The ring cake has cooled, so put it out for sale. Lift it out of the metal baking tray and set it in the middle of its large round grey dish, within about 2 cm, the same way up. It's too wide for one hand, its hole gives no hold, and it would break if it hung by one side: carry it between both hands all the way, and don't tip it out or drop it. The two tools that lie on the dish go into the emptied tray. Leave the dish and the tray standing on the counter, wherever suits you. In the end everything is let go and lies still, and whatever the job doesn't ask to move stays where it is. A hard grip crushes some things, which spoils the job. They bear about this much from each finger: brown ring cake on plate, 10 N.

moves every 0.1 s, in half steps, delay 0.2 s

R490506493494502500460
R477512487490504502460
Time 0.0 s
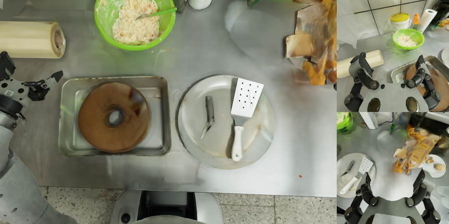C579 R620645304475558578594497533121e615652193 L422638313529525592595504469121e428669196

R449526473480508501460e520480466
R431538459470510503475e529470459
R413552448463510502487
R405556444459514503495
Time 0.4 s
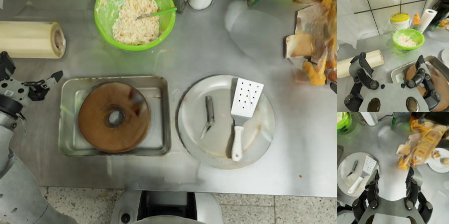C579 R613648300478565573596503527073e616650190 L422638313529525592595504469121e428669196

R397554441459512503500e537450495
R398550443460512502500e548430503
R405554441457512499500
R402552441458512502500
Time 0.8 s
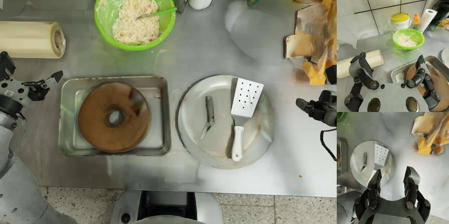C579 R593659289481583553598514513064e621644189 L422638313529525592595504469121e428669196

R402548444459512503500e528432558
R407548442460512502500
R421550453467512500500
R427554461470510503500
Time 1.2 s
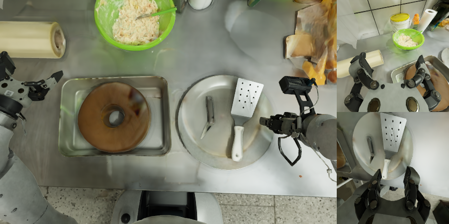C579 R572671276482595526598520496064e627632197 L422638313529525592595504469121e428669196

R448556474479506502500
R467556486489502501500
R483546492493502502500
R491534492
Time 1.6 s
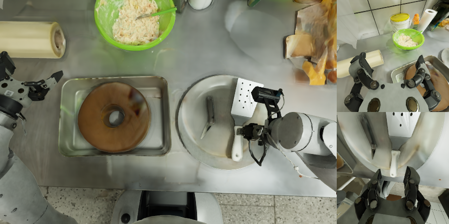C579 R560682269482598510597519486064e626631206 L422638313529525592595504469121e428669196

R499516499
R500506500
hold
hold
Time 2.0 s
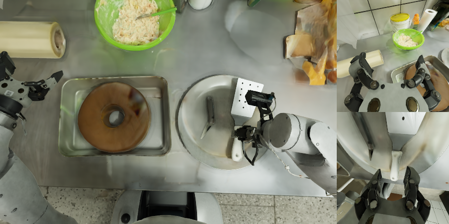C579 R559688268482598507597519485064e624635206 L422638313529525592595504469121e428669196

R501510501
R501520501
R500536500501500499500
R500546500e503496497
R498544496e504492498
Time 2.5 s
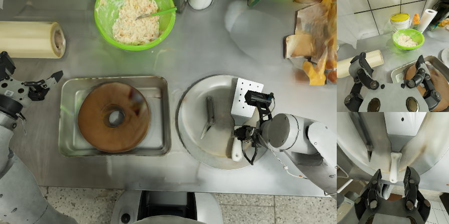C579 R559691268482598509597519485064e624636206 L422638313529525592595504469121e428669196

R506536497
R501524499
R498518496
R500508497500498500460
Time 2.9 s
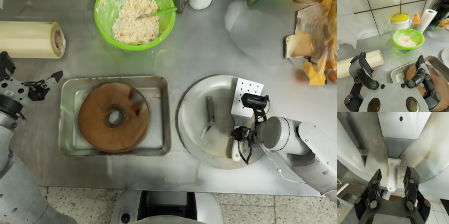C579 R559698268482598509597519485064e624636205 L422638313529525592595504469121e428669196

R501502499500498500460e503492503
R501500499500500500460
R501500501500500500465
R500500500500500500465
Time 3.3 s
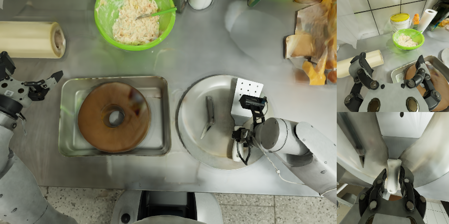C579 R559700268482598509597519486035e624636205 L422638313529525592595504469121e428669196

R500500500500500500465
R500486500
R500472500
R500444503
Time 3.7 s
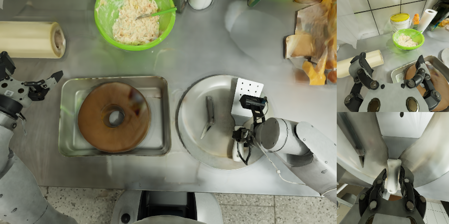C579 R559700268482598508597519486035e624636205 L422638313529525592595504469121e428669196

R500426503
R499434507
R500454506
R496478502
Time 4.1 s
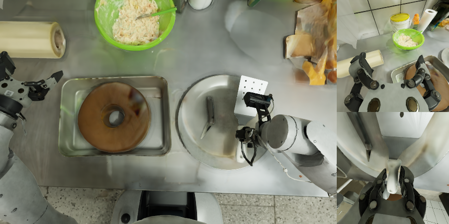C579 R559689267482598508597519486035e625633207 L422638313529525592595504469121e428669196

R496494502
hold
hold
hold
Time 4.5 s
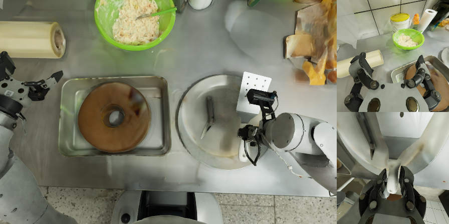C579 R559685268482598509597519486035e625634207 L422638313529525592595504469121e428669196

hold
R514500496 L515506498494500500460
R531502493 L529512494492500500460
R567504485500498500490 L566522490482502502460
R594506477e543418431 L593534484472502501460
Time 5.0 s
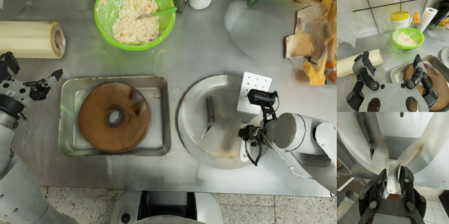C579 R560685268482598509597519486035e626632205 L424639312529527592595503469099e429669196

R623508471498500496490e546378426 L618534480469506502467
R642510469498500493490 L628536478468506503481e498498520
R646510467498500493490 L633536478466506502494e487496532
R647512463497500492490 L632540477465506503500
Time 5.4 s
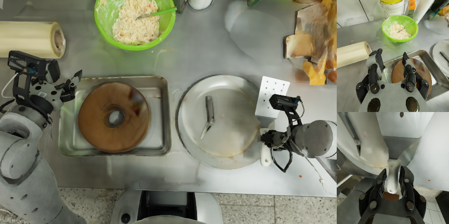C579 R578686264479597509597522489035e632616193 L442647309529547584595497469048e432669199

R626524468494500492490 L632540479466506504500
R601536475495502493490 L635538479465506503500e322414622
R556548486 L622550476464508510500e338378655
R531554490 L619552476462506512500e416372664
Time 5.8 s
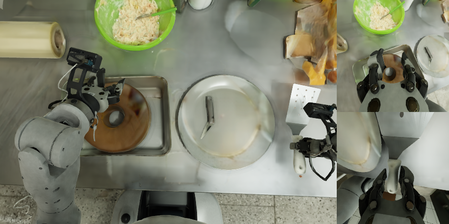C579 R602689258481598507598520491035e633591187 L469655304531566568594487469044e425665211

R507548495 L615548480464508513500
R500540497 L618540483467508510500
R497524500 L622540481466504507500
R499514499 L622540481466504504500
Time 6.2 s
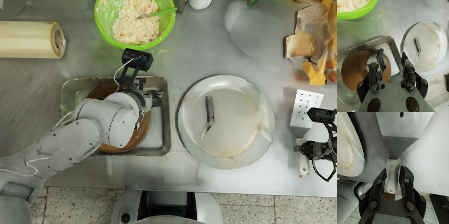C579 R608699257482598507598518490035e634594187 L494666299530584545594482471044e410645239

R500506500500500500525 L624540480465504503500
R500502500500500500525 L625542478463502505500e621474542
R500476500500500500521 L615546480468500506500
R500452500500500500505 L604550484471498506500
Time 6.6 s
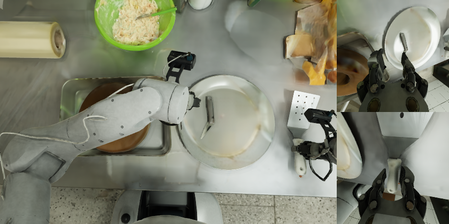C579 R608701257482598507598519490046e634595188 L520674294528594521594477474044e430637253

R501408501 L572558487478496507500
R503376500 L545560492488492511500e562486500
R507392504 L518550495495492509500e531486501
R507424504 L503534500500494508500
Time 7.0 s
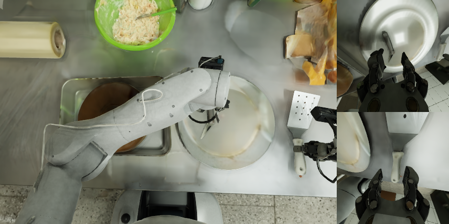C579 R607689256481598506597520489059e633588186 L538685291524597504595477480044e451635255

R501462501 L499518501
R500486503 L501506499
hold
hold
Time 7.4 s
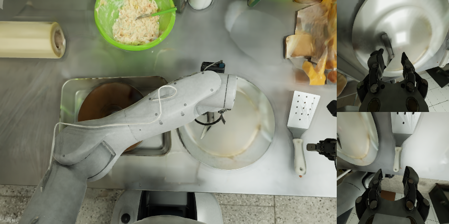C579 R608675257482598507598518490059e630579182 L539691291520598503597481484044e455634255

L499510501500498503500
L497518500502494504500
L496530496502492507500
L499538489499492507500
L501536490497494506500
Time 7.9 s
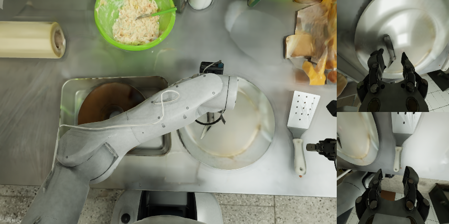C579 R608675257482598507598519490059e630579182 L538694292516598506598485486044e457636253

L501530493
L500520500
L500512500
L501504499500500500460
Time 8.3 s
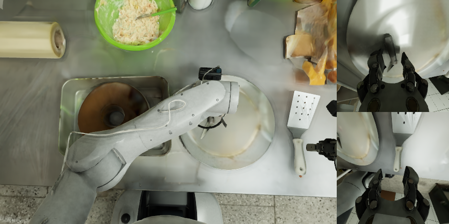C579 R608675257482598507598519490059e630579182 L538700290513599506599488489044e460640250

L501502499500500500460
L501500499500500500470
L501500499500500500482
L500500500500500500482
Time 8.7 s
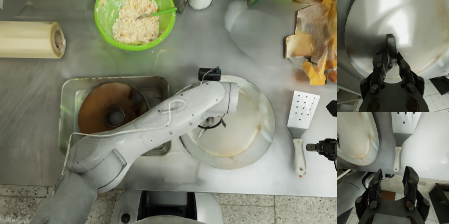C579 R608675257482598507598519490059e630579182 L538701290513599506599488490019e460640249

L500500500500500500482
L501482499500504497490
L501466499498508493490
L500432503499514486490e462474530
L500408506499518480490e451464536
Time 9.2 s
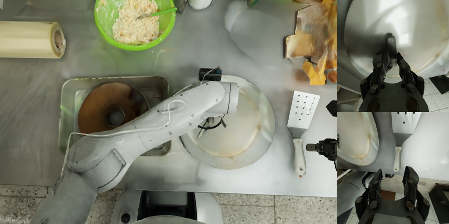C579 R608675257482598507598519490059e630579182 L538700290514599505598486488019e459640250

L498420511502516486490
L497444506499510489490
L499472501500504494490
L499490504e492488509
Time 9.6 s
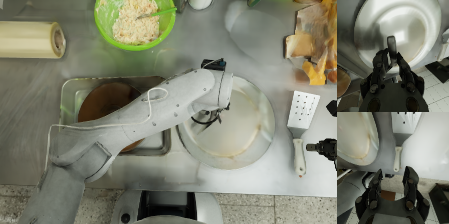C579 R608675257482598507598519490059e630579182 L539685290525597501594476478019e453635255

Le496490507
L497498503
hold
hold
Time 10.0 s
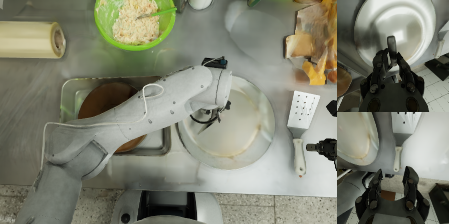C579 R608675257482598507598519490059e630579182 L539683290527596501594474477019e451634256

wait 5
L483498501500504500490
L466496499500508503490
L426492501502516504490
L399486498503524506490e403472515
L373484501505526507490e383460513
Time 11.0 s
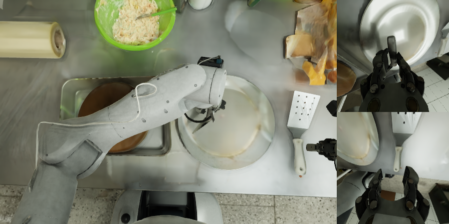C579 R608675257482598507598519490059e630579182 L533682290526597500593475472019e445632257

L361482504506530508490
L360486503505526507490
L363490500505522507490
L361496498503518506490
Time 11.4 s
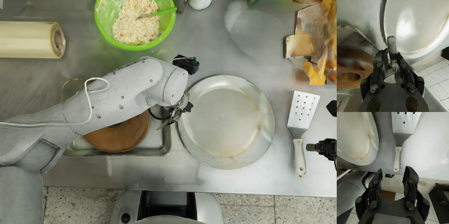C579 R608675257482598507598519490059e630579182 L508678289522598497586480453019e424626257

L360500497503516506490
L360504497502514504490e398462445
L361504495502514504490e406458439
R486500504501494501540 L357502500503512506490
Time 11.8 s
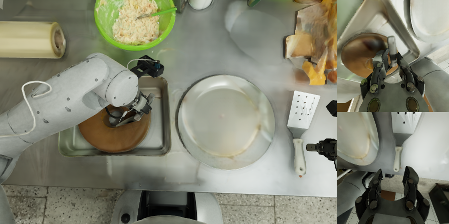C579 R608675257482598507598519490059e630579182 L480678289518598497579484441019e402620249

R469500507504488501540 L361502498503512503490
R433502517507474504540 L363504497503512503490
R405502527512464505529 L360504497502512504490
R380502531513456506517 L361502495502512504490e454460434
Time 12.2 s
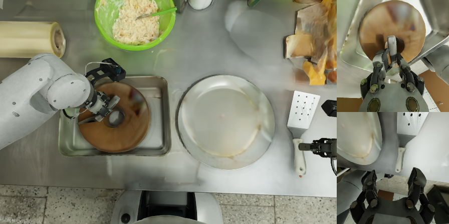C579 R604675258481598508598519497097e631582183 L451678288515599497572487431019e385613236

R367502533513452506507 L360502497502512504490e462460438
R357502535515450511500 L358506498502510504490
R345500540515452519500 L361510498502508504490
R335494548518448519500 L365524497500506503490
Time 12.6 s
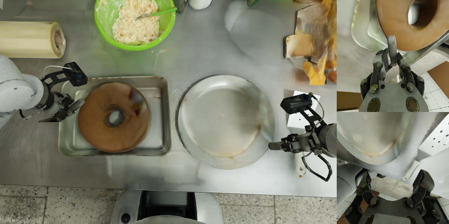C579 R584676263480598508594517530119e633604191 L423678287513599497563489423019e376606223

R347488547519448512500 L372534495
R362492542517450508500e456528606 L401554493
R366494540516450506500 L426568495
R367496539516450506500 L463574493
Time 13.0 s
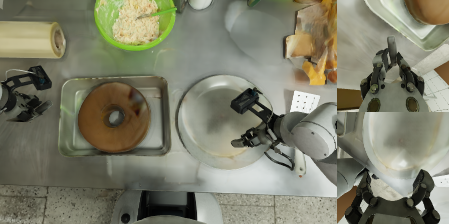C579 R554676271468594509575520563119e624633208 L397683287512599498560491421019e373604215

R363496538515450508500 L486574495
R364504536513450506500 L501560496
R364510536513452506500e419500589 L500546494
R364516533513452506500e418488582 L498528496
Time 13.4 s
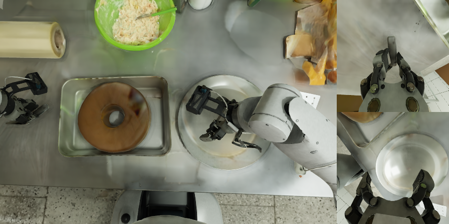C579 R528676279461592506547514587119e611638227 L390697287511599497561491421018e373606216

R371520535514452505500 L500518497
R380520531513456504500 L499508499500500503522
R387520527512460505500 L500504500499502501522
R417514520507472504500e443470542 L501486499500502500518
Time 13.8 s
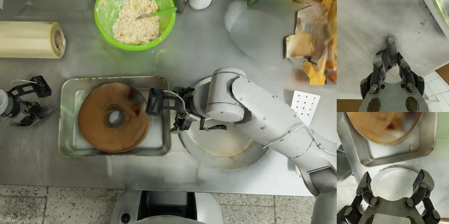C579 R502680286457590501513505599119e594638242 L390702287511599497561491421020e374608217

R447510511504484501500e466462534 L501470499
R481504512504492498500 L504436501501502499500
R495500506 L509410502503506497500
L536408505511520488540
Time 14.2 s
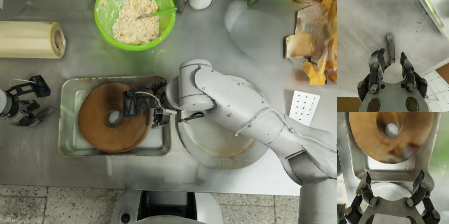C579 R487682289454589497495501600119e583634250 L391698286511599496560490421039e373607216

Re506478508 L560418506515532481540
Re508472510 L588450501516542474540
R506502505 L605476503520548469540
L606504496518548471537
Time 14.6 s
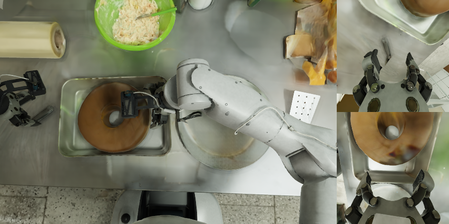C579 R487682289454589497494500600119e583632251 L400681287521598501544491411077e372602212

L605520495519542476522
L556514494506530484508
Re506478508 L528506496501520490500e512446538
Re506476508 L520500505504518493500e510458531
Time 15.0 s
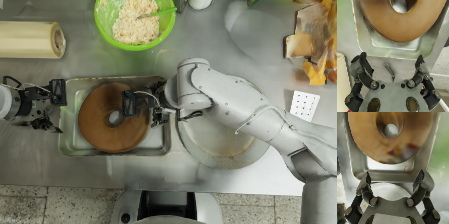C579 R487682289455589497494500600119e583631251 L421681287541591505515499401119e372600213

L511500502503512497500e507476520
hold
hold
hold
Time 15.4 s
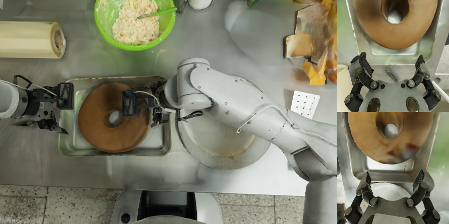C579 R487682289455589497494500600119e584628252 L426682287545589502505500400120e373594217

hold
hold
hold
hold
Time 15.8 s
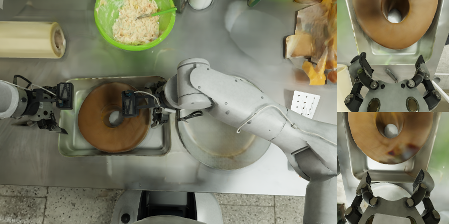C579 R487682289455589497494500600119e584628252 L425682287545589502505500400120e374594217

hold
R497510497 L503510500
R496520496500502500500 L507520501500502500500
R493540496500504500500 L511540499500504500500
R487552494500504500500 L514552499500504500500
R485556492499504499500 L514556494497504500500
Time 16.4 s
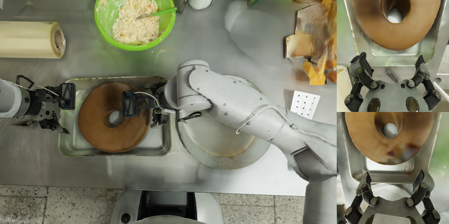C579 R487685290454589498496500600119e584629252 L426685287545589502504500400120e374595219

R483552492 L515554495499504499500
R480544495499502499500 L517548496
R478538494 L518542495499502501500
R481528494 L515532498
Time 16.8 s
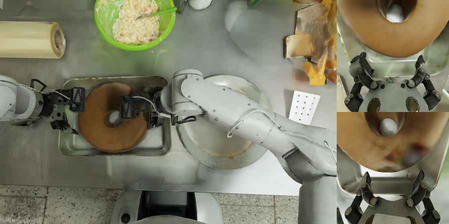C579 R484695289455589500498500600119e581633251 L430695287546589501502500400120e376596225

R486524495 L513524498e512496522
R491514498 L504514498e508492515
R497506497
hold
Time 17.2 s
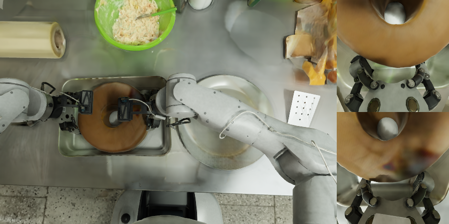C579 R481700289455589500499500600119e578635251 L433701287545589500501500400120e378597229

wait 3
R496500499 L503498500
R496500499 L501498499
L500500500
hold
